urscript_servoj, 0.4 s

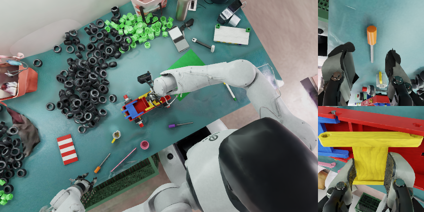R joints 2 -91 -29 -66 71 34 26, 396 131 117, -2 41 -91, 1 -91 -41, 40. L joints -42 -11 107 -66 -113 28 -35, 170 643 84, 8 -19 -98, 92 38 0, 40. Camera 296 130 1265, 4 -2 -100, -48 -88 0
servoj([0.0316, -1.5899, -0.5120, -1.1492, 1.2316, 0.5981, 0.4495]) # right
rq_move(170) # right
servoj([-0.7316, -0.1910, 1.8706, -1.1531, -1.9737, 0.4815, -0.6093]) # left
rq_move(171) # left

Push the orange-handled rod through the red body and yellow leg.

servoj([0.0111, -1.5983, -0.5196, -1.1273, 1.2239, 0.5855, 0.4481]) # right
rq_move(255) # right
rq_move(170) # left
